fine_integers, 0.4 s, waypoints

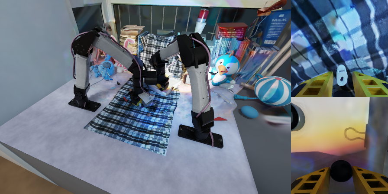R 302 -77 20, 18 -8 -98, -37 -93 1, 30. L 109 18 15, 0 0 -100, -90 43 0, 26. Camera -417 -215 532, 73 26 -63, 33 -94 -1
30225,-7721,2040,30249,-5762,3067,3027,10905,1759,1488,-16748,26525,3,2647

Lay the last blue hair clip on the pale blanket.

30212,-7633,1954,30204,-5742,2963,4316,10862,1853,1395,-16760,26518,43,309
